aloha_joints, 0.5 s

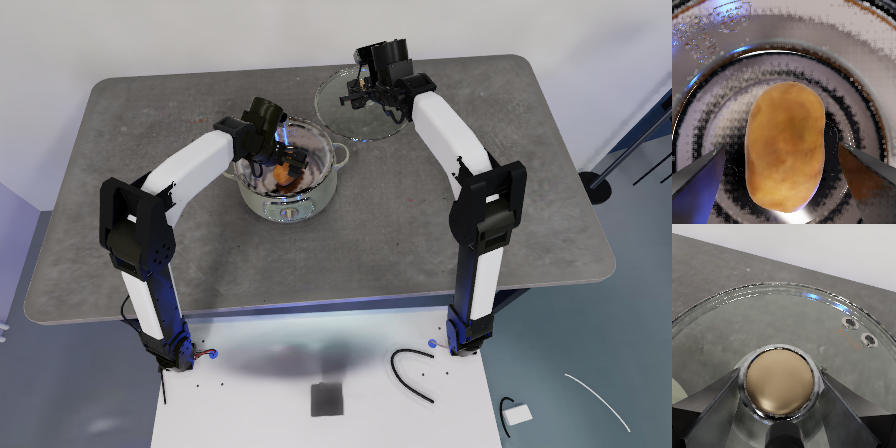R joints 19 111 105 -31 0 0, 532 -127 221, 73 24 -64, 31 -95 0, 46. L joints -29 110 90 -41 0 -1, 421 73 110, 41 -23 -88, -46 -89 2, 71. Camera -148 -31 867, 46 -1 -89, -5 -100 -1
[-0.502, 1.921, 1.576, -0.712, -0.002, -0.023, 0.80, 0.333, 1.936, 1.831, -0.540, 0.001, 0.003, 0.52]

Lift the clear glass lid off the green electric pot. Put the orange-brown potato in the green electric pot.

[-0.241, 1.554, 1.232, -0.510, 0.411, -0.296, 0.80, 0.463, 1.895, 1.765, -0.516, 0.011, 0.003, 0.00]
